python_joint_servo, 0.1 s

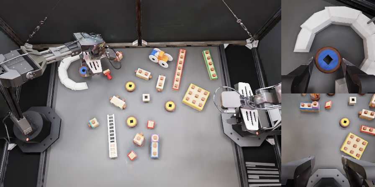R joints 4 -49 39 -3 76 4, 2 -291 235, 0 42 -91, 100 -1 0, 50. L joints 44 25 8 13 82 14, 273 262 42, -13 43 -89, 92 38 5, 51. Camera -146 0 925, 31 0 -95, -3 -100 -1
right.servo_j([0.063, -0.854, 0.687, -0.053, 1.329, 0.073])
right.gripper.move(0.050)
left.servo_j([0.774, 0.435, 0.133, 0.226, 1.427, 0.252])
left.gripper.move(0.051)

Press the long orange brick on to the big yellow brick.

right.gripper.move(0.051)
left.servo_j([0.686, 0.354, 0.094, 0.194, 1.424, 0.072])
left.gripper.move(0.010)
